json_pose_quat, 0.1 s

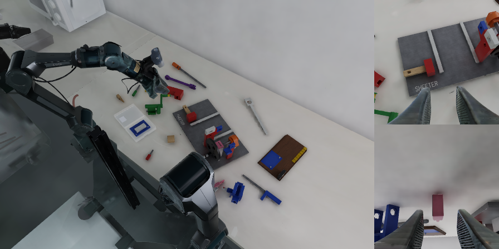R 166 -190 34, 68 -20 -70, 29 96 0, 33. L 261 124 261, 53 -39 -76, -56 -83 3, 26. Camera -153 -356 907, 44 39 -81, 67 -75 0
{"right": {"position": [0.166, -0.190, 0.034], "rotation": [0.382, 0.134, 0.913, -0.056], "gripper": 0.033}, "left": {"position": [0.261, 0.124, 0.261], "rotation": [0.116, 0.897, -0.269, 0.330], "gripper": 0.026}}

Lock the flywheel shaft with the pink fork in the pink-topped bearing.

{"right": {"position": [0.171, -0.192, 0.025], "rotation": [0.375, 0.138, 0.915, -0.055], "gripper": 0.034}, "left": {"position": [0.261, 0.124, 0.260]}}
